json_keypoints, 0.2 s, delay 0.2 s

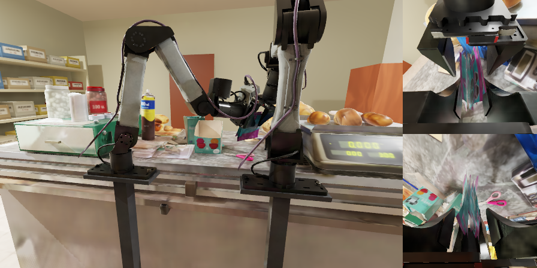R 296 -185 136, 30 20 -93, -72 -59 -36, 62. L 281 -164 130, 66 -74 -13, -73 -58 -37, 32. Camera -476 -106 243, 96 18 -22, 18 -98 0
{"right": {"points": [260.0, -209.2, 247.8, 325.2, -161.1, 150.3, 265.9, -209.6, 121.2]}, "left": {"points": [201.7, -75.4, 146.6, 261.9, -179.2, 120.9, 299.5, -149.4, 139.9]}}

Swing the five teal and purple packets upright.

{"right": {"points": [267.7, -210.2, 242.2, 333.7, -164.0, 144.2, 274.1, -212.7, 115.5]}, "left": {"points": [201.8, -75.4, 146.6, 273.5, -170.1, 126.8, 288.0, -158.6, 134.2]}}
